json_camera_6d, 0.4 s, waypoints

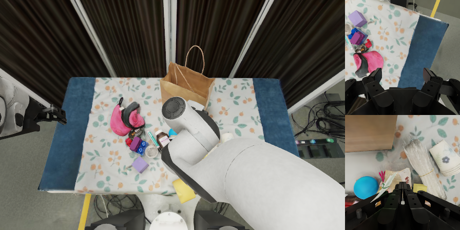R 89 87 791, 26 33 91, 82 41 -39, 1. L -405 33 616, 2 38 92, -97 24 -8, 80. Camera 882, -2 -39 -92
{"right": {"position": [0.089, 0.087, 0.791], "rotation": [0.500, -0.851, 0.160, 0.825, 0.412, -0.388], "gripper": 0.001}, "left": {"position": [-0.405, 0.033, 0.616], "rotation": [0.255, 0.891, -0.375, -0.967, 0.245, -0.077], "gripper": 0.080}}

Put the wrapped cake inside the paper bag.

{"right": {"position": [0.091, 0.071, 0.813], "rotation": [0.514, -0.847, 0.136, 0.791, 0.406, -0.457], "gripper": 0.000}, "left": {"position": [-0.405, 0.033, 0.616], "rotation": [0.255, 0.892, -0.374, -0.967, 0.244, -0.077], "gripper": 0.080}}
